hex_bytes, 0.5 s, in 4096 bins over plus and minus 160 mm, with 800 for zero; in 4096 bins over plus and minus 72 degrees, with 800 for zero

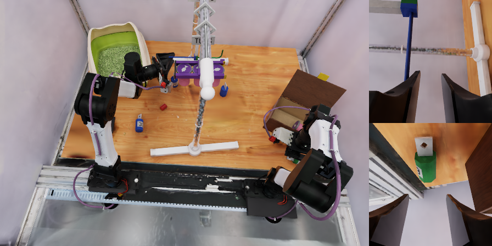R 488 841 293, 16 99 -5, 37 -1 93, 53. L -44 732 681, 91 5 41, -2 100 -8, 32. Camera 921, 1 89 46, 100 -1 0

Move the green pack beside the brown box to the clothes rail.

8027F88028057FB7F26328327D881280681980EA27
